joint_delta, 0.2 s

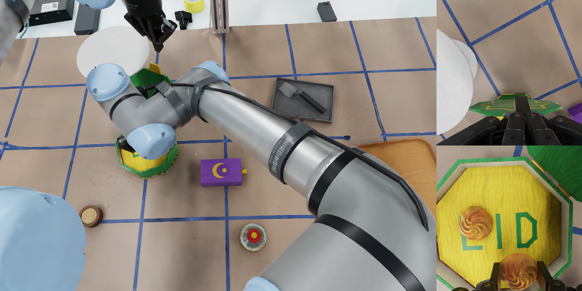R joints 129 -49 70 -112 -91 22, 500 199 80, 0 -1 -100, 31 -95 1, 40. L joints -98 -120 -59 -90 90 19, 686 148 277, 0 0 -100, -45 -89 0, 0. Camera 180 -19 796, 41 4 -91, -2 -100 -5

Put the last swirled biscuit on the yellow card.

R504525499475500504476 L500500500500500500499
